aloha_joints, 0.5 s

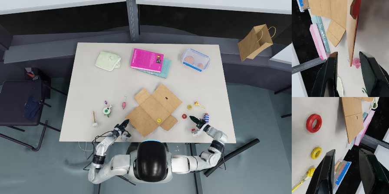R joints -12 -62 -16 31 -98 -74 -38, 269 -276 85, 64 62 -44, 13 48 87, 27. L joints 20 46 16 -36 43 -27 -33, 232 143 95, 71 -51 -49, -34 36 -87, 26. Camera 57 32 1079, 33 -1 -94, 2 -100 1
[0.356, 0.806, 0.277, -0.633, 0.759, -0.477, -0.585, 0.31, -0.202, -1.086, -0.284, 0.533, -1.704, -1.286, -0.661, 0.32]

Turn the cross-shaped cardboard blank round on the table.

[0.259, 0.781, 0.165, -0.579, 0.821, -0.449, -0.598, 0.31, -0.202, -1.086, -0.284, 0.533, -1.704, -1.286, -0.661, 0.32]
